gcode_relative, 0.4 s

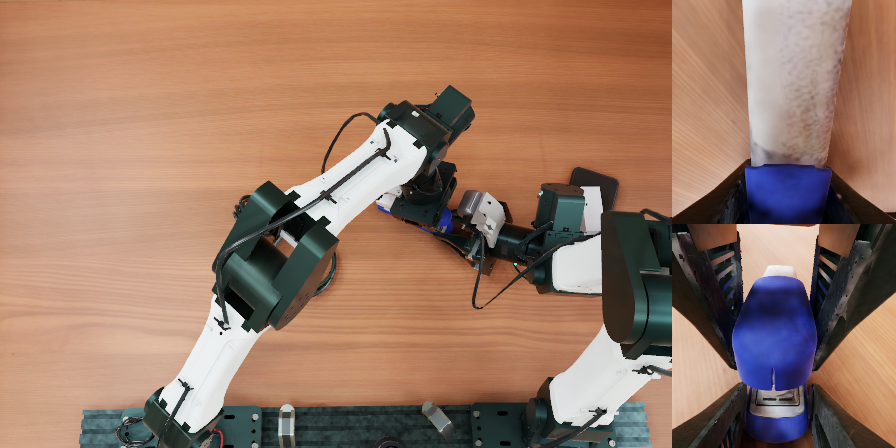R 308 -136 13, 41 79 -45, 89 -46 1, 34. L 317 -115 38, -16 -30 -94, 90 -44 -1, 30. Camera 20 24 888, 32 2 -95, -1 -100 -2

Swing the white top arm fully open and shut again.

T1 G91 G1 X0.0 Y0.0 Z0.0 A0.0 B0.0 C0.0 S0.0
T2 G91 G1 X-0.7 Y-0.7 Z-8.2 A0.0 B0.0 C0.0 S25.6
